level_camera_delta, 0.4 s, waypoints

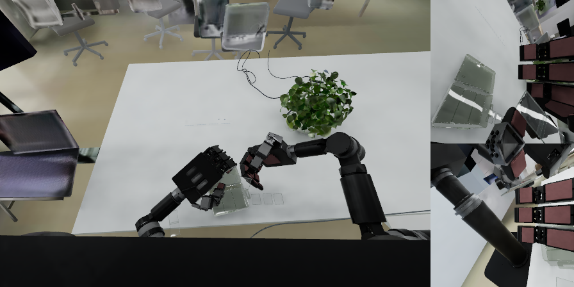R 102 675 327, -99 -13 -5, -11 96 -24, 30, tips -23 93 159, -36 120 149, -40 142 127, -37 163 103. L 18 695 334, 93 33 -14, -19 14 -97, 34, tips -23 -99 156, -24 -143 158, -38 -150 124, -39 -169 98. Base. Camera 933, -2 82 57, 100 2 0

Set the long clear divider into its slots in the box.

R470516477505498501499t500500500i500500500m500500500r500499499 L500500500500500500499t500500500i500500500m500500500r500500500 B500500500
